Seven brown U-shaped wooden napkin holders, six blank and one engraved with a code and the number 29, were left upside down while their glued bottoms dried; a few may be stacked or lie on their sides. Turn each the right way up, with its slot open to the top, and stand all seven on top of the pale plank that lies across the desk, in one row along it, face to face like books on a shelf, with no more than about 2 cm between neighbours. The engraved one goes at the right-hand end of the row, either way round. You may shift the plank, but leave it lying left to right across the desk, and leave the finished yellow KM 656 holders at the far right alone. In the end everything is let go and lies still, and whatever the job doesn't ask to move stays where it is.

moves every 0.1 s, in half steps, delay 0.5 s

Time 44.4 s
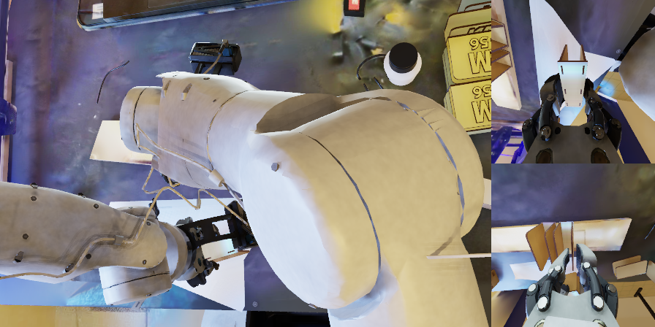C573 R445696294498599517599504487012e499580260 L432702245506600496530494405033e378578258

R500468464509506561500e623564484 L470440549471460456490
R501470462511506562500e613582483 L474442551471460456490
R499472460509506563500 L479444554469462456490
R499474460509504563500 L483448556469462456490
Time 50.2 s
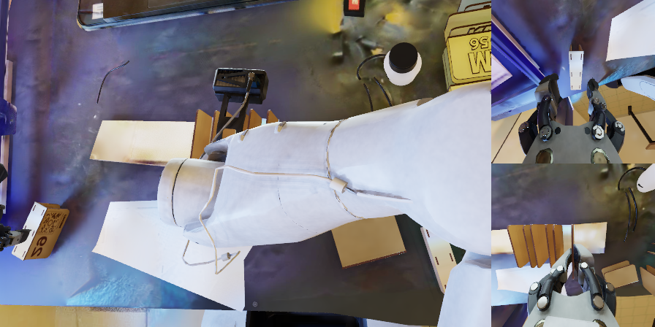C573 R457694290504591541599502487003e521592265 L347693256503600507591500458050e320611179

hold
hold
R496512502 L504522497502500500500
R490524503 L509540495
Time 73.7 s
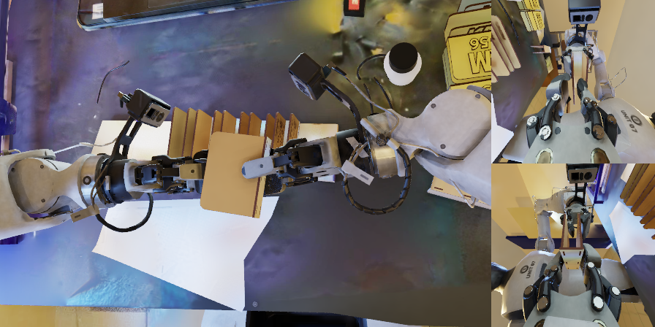C573 R458660273401500485500600500029e568614240 L449662275600501507501400498012e340604245

hold
hold
R502500500500500500517
R502500500500500500517 L498500498
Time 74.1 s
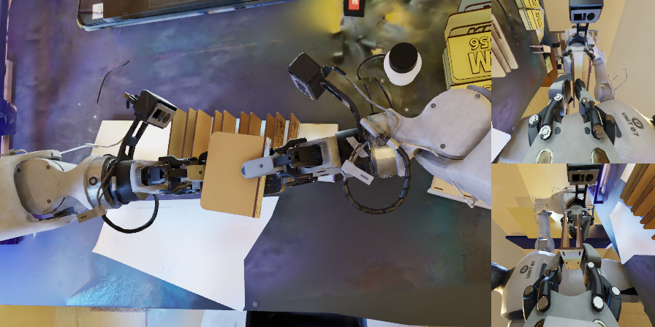C573 R458660273401500485500600500029e568614240 L451662275600501507501400499003e341604246

R526500503500500500515 L478500495502500502497
R547500508 L458500495e480482480
R575504513514490482500 L435504502503498527497e463446455
R590508509529476463500 L422510509506498551497
R597504514537472458515e520472470 L421500523511496556497
R596508509537470458515e517478474 L422504529511496556497
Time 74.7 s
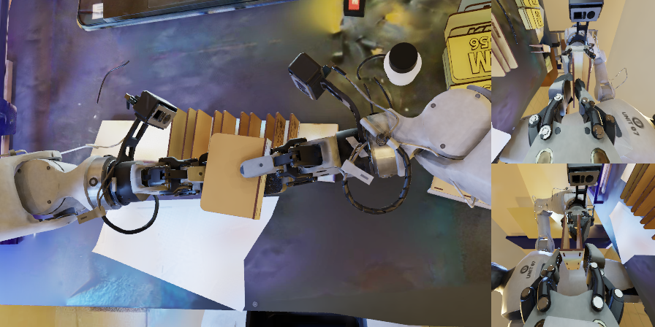C573 R459660273401500485500600499042e568613240 L450662274600501507501400499003e340603245

R594508507537472458509 L424506533510498556497
R592512503537470458500 L425510537510498554497
R593516499535470458500 L429514540512498554497
R591520497535470458500 L431518540510498556497
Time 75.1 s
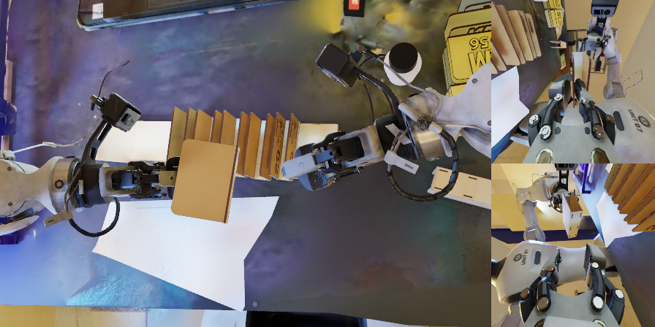C573 R474662273406520473517598513047e571609235 L437665274596526507526403497003e333594236

R590524493535468458500 L435520541509498557497
R588530490535468458500 L435524543509498557497e536460520
R582538490533470458500 L438532545509500557497e544466535
R580542487533468458500 L446538546510500556497
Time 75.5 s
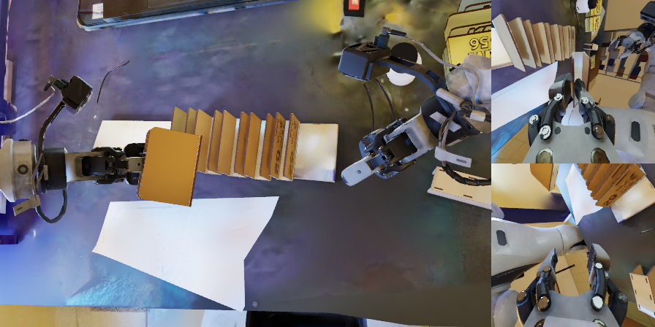C573 R494666273426556463540581543058e574605230 L422669280578562511563423492003e331581227

R572552486533468458500 L465552540508498555497
R564560487533468458500 L480564534508498555497
R542566487529470461500 L512566516503502539497
R526570487524474467500 L534564502502502520497
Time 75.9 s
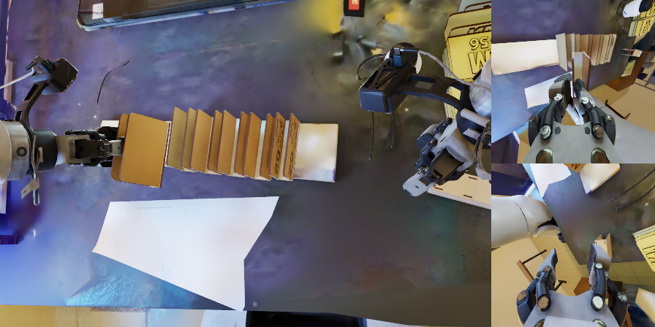C573 R513673272457585468548551571058e577602225 L408675288545588516589456490003e338572230

R510558487513482479500 L532550498501500508497
R499544488503490492500 L525536497
R498522496 L510516503
R499508494e498490504 L502504502
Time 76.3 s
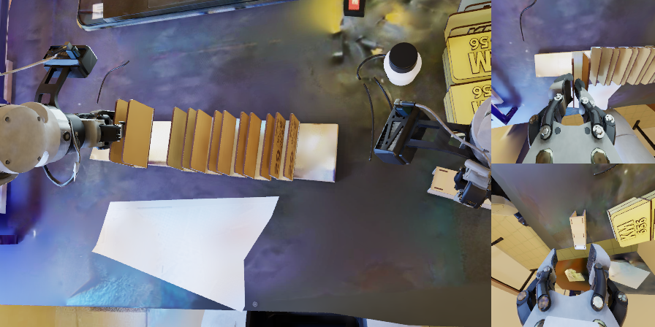C573 R528685271493599487541515590058e579603220 L401687295508597522599495489003e353569243

Re498488504 L500498504
L500498504
hold
hold
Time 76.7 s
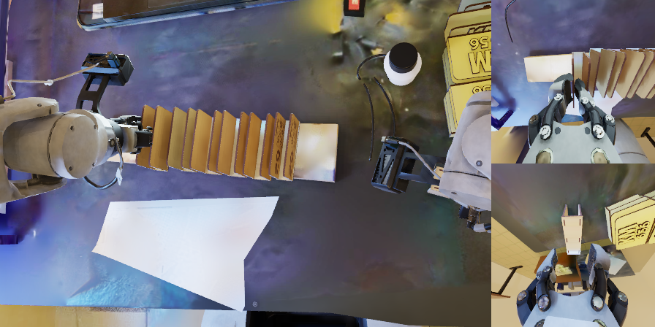C573 R531695270507600496532502595058e579605221 L407696295502597523599501489003e361574252

hold
hold
hold
hold
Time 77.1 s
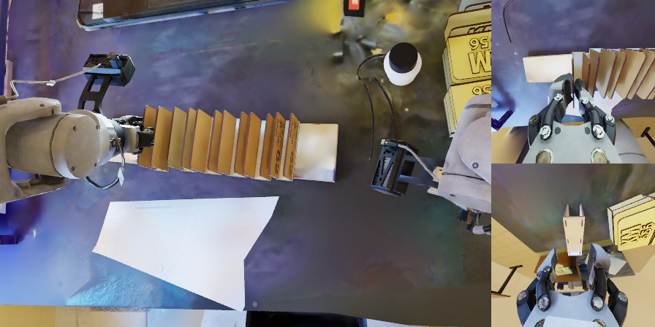C573 R531696269507600495532502595058e578604222 L407696295502597523599501489003e361575252

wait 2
R502520502 L508512501
R503538504502500498500 L514524504
R506550499 L510526501
R502550496 L502520498
R503540494 L500512498
R502528496 L500510498
R502516498500500500460 L500506500500500500514
R502506498500500500460 L500502500500500500508
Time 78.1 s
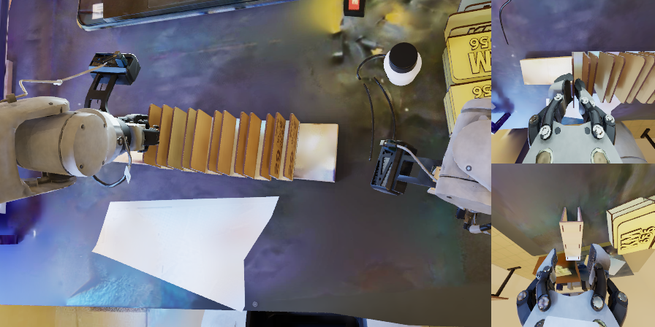C573 R530700270508600497531500595058e578604223 L408699296502597523599501489003e362576254

R502502498498500500460
R502502498498502500465
R502502498500502500465
R502502498500500500465
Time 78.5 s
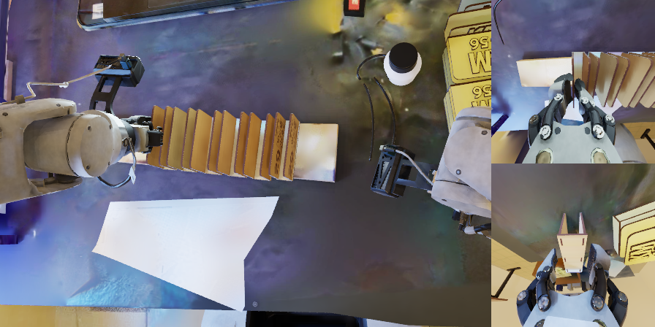C573 R530707270508600497531500595052e576605226 L408701296501597523599501489004e363578255

R502478498498502504490 L500480500
R500456498493506507490 L500460500
R481426508485518522490 L501440490498500484500
R465410510476526535490 L504432480498500468500
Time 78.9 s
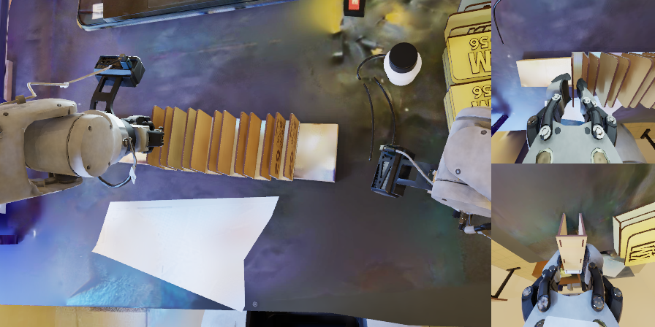C573 R530707270508600497531500595036e576605226 L408701296501597523599501489011e363578255

R449414520473532539490 L501436472497498457509
R433424518471532539490 L508442463496498449509
R424438515471530539490 L513446459494496447505e397530415
R418448514471530539490 L519450458494496447500e409542419
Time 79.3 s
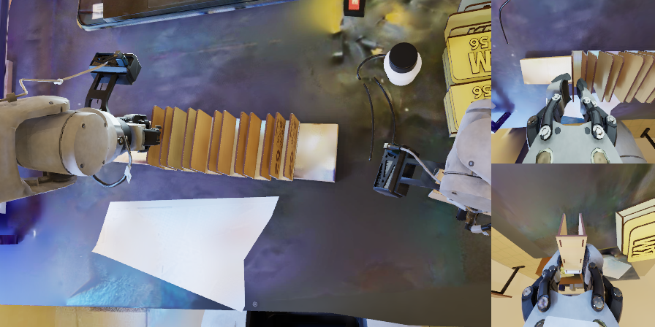C573 R530702268502599490535509593036e577605224 L409696295504597522599498489011e360576252

R412456510469530541490 L529454459494498445500
R410460509469530541490 L533458458494498447500
R410466509469530539490 L537464458492498447500
R409468507467530538490 L543468457492498447500
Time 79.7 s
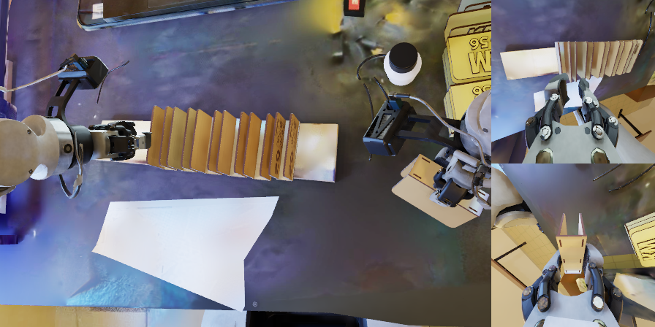C573 R517685269469591471547541578036e577602225 L411683289536591520593466489019e343574238

R407468505467528540490 L547474461492498449500
R407468505467528540490 L551476464492498447500
R407468505467530540490 L554480470492498447500
R409466503467530540490e493548509 L555486476492498449500
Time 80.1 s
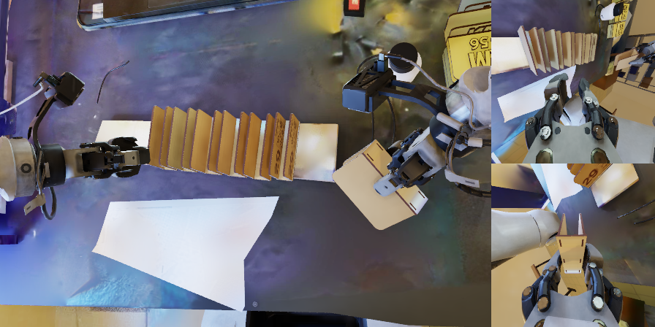C573 R498675270437568463545571554036e574603231 L418672281569571517573432491019e329583225

R416466498469524537490e495548505 L556492485492500453500
R424466499474522535490 L554496490491500457500
R444472499481516526490 L539502497494500469500
R460480495486510518490 L526504501496500479500
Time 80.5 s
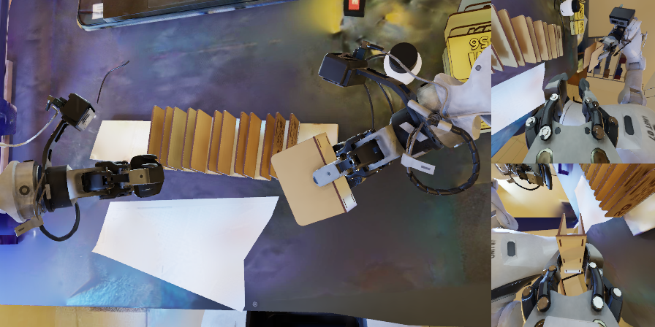C573 R479668272412536468529592525036e571608235 L428665274591539516540408495019e326591223

R480486500493506509490 L514502504499500492500
R492494497 L504504500
R498496500
R498496502
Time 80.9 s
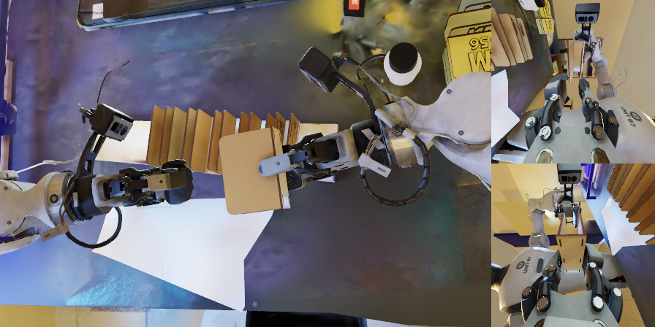C573 R463661274402507481506600502036e570615237 L439661272599507515507400499019e331600234

R500496502
R500496502
hold
hold
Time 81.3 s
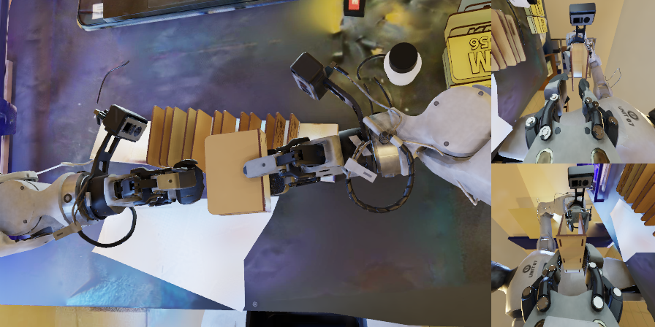C573 R459660273401500485501600497036e569617238 L441662272599501515501400500019e333603238

hold
L522502503
L542502503498500498500
L546500499
L540502501
L526502501e523494525
L516500498e520490520
L506502499500500502481
L502502498500500502481
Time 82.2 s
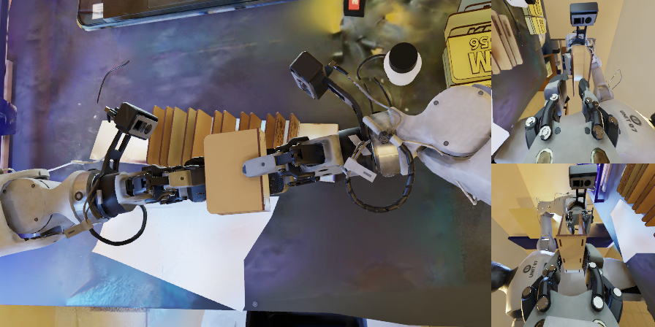C573 R459659273401500485500600497036e569617238 L446662273599500515500400500019e336604241

L500502498498500500492
hold
hold
hold
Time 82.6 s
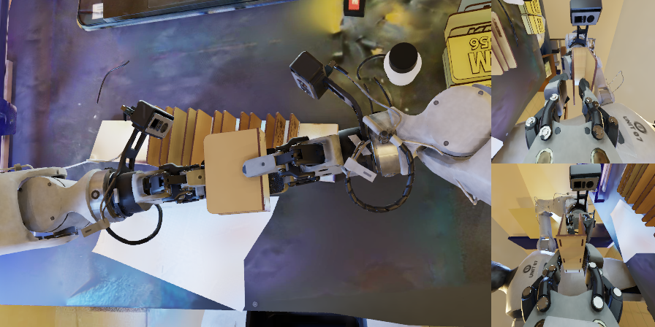C573 R459659273401500485500600497036e569617238 L451662274599500515500400501013e340604245

R500500500500500500518 L498500498
R502500500500500500518
R506500501500500500515 L474502495502502504497
R512500501 L453500492501502508497
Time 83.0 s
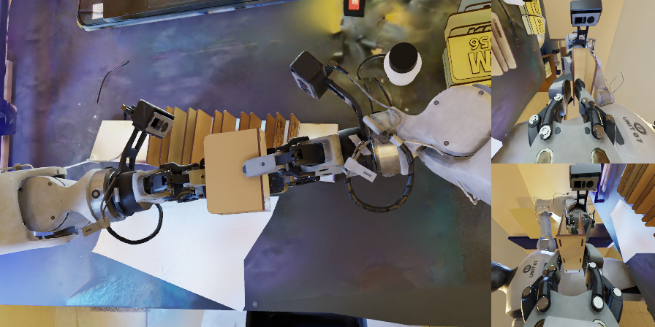C573 R459659273401500485500600497036e569617238 L452662274599500515500400501003e340604245

R520502502 L421504505502500534497
R526502505 L400506512501504557497
R527502507 L392496529505504561497
R527502507 L395498538507504561497
R530502506 L398504542507504561497
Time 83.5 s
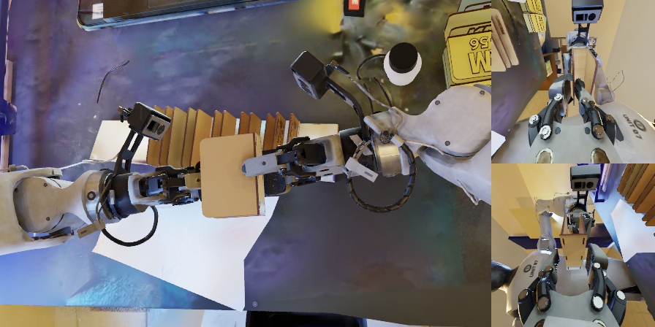C573 R459659273401500484500600497052e570617237 L448663272599502514502400501003e338601243

R534502506 L402508547507506563497
R536504506 L401514553506506565497
R536504504 L403518555504506565497e532450516
R534504502 L409528556504506565497e544458535
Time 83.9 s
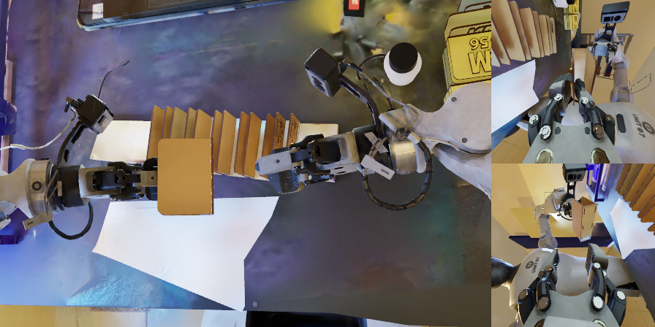C573 R464659274401500484500600497052e571617235 L428667274590542510542409501003e330587229

R534504502 L416532559505506563497
R536506502 L433552554503508563497
R536506502 L448572550502508565497
R532504502e508510481 L495580526501506546497
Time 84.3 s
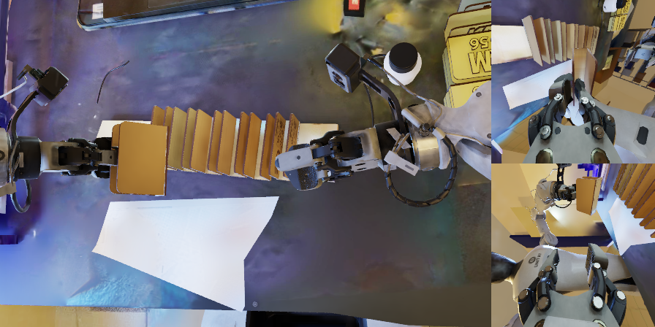C573 R470659275401500484500600497052e573616233 L408671283561579508579439496003e333575226

R530504502e508510483 L534578506499504528497
R522504503 L537560496499502512497
R516504502 L530540498e513532526
R508502501 L514518500
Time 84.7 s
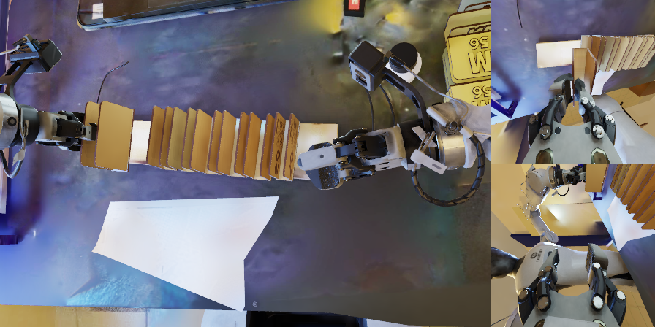C573 R477659275401499484500600497052e574616230 L391681294518598508598483491003e346568237

R504502500 L508506499
hold
L502498502
L502498502
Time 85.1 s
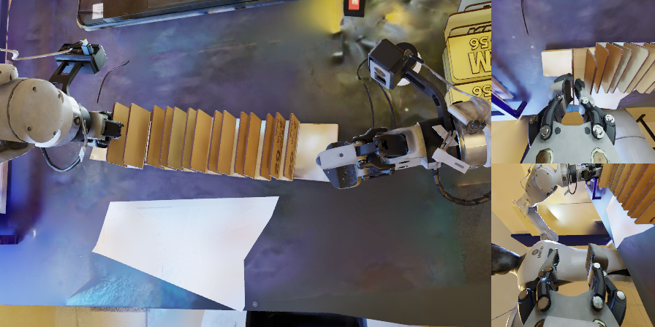C573 R482659275401500484500600497052e576617227 L394695296500600508599501489003e360572250

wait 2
L507512505
L513524508
L510524501
L504518498
L502512498
L502508498
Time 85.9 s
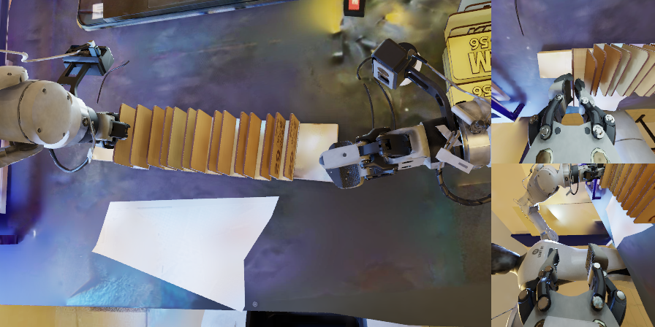C573 R483659275401500485500600497052e576617227 L396697297500600509599501489003e360575251

L502504498498500500514
L502502498500500500511
L502502498500500500508
L502502496
